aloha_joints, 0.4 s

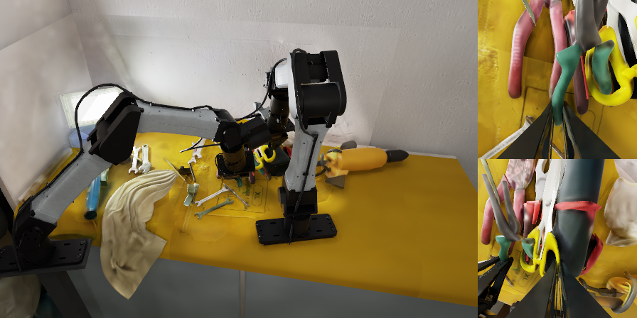R joints 0 84 55 -54 -4 -16, 265 -299 76, 12 7 -99, 29 -96 -3, 6. L joints -73 142 120 -54 -19 -69, 205 -189 25, 38 -14 -92, -6 -99 12, 16. Camera -552 -95 696, 78 -10 -62, -13 -99 0
[-1.282, 2.475, 2.099, -0.939, -0.332, -1.204, 0.16, -0.002, 1.465, 0.955, -0.938, -0.070, -0.287, 0.06]

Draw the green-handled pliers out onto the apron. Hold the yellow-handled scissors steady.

[-1.316, 2.465, 2.118, -0.960, -0.582, -1.060, 0.00, -0.007, 1.437, 1.020, -1.002, -0.066, -0.293, 0.00]
